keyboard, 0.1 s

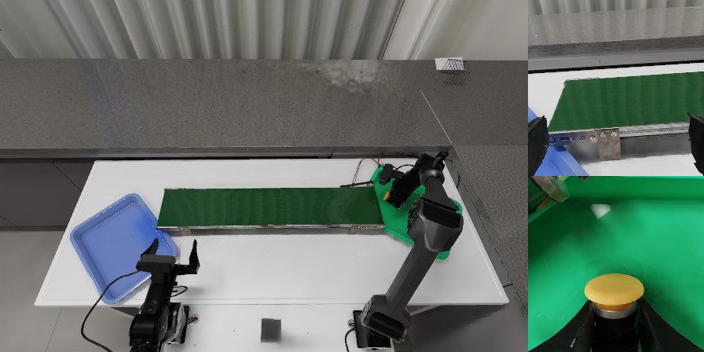R 459 881 506, -13 99 5, 52 2 85, 29. L -253 747 285, 4 19 98, 100 3 -5, 100. Camera 907, -1 82 57, 100 1 0

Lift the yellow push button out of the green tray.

R> a2 r13 i1 l1 x29 L> d4 r4 w3 e1 j1
